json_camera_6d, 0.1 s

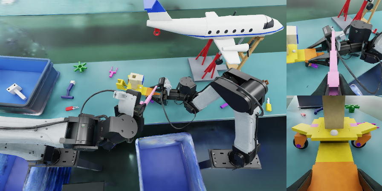R 39 -15 763, -96 -10 27, 22 -85 48, 50. L -4 37 533, 53 -45 72, 85 28 -45, 10. Camera 714, -1 -49 -87
{"right": {"position": [0.039, -0.015, 0.763], "rotation": [-0.179, -0.523, -0.833, 0.218, -0.847, 0.484], "gripper": 0.050}, "left": {"position": [-0.004, 0.037, 0.533], "rotation": [-0.002, -0.846, -0.533, 0.849, 0.280, -0.448], "gripper": 0.010}}

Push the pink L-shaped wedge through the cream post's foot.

{"right": {"position": [0.050, -0.018, 0.764], "rotation": [-0.184, -0.526, -0.830, 0.260, -0.841, 0.475], "gripper": 0.038}, "left": {"position": [-0.034, 0.054, 0.557], "rotation": [-0.056, -0.824, -0.564, 0.899, 0.205, -0.388], "gripper": 0.000}}
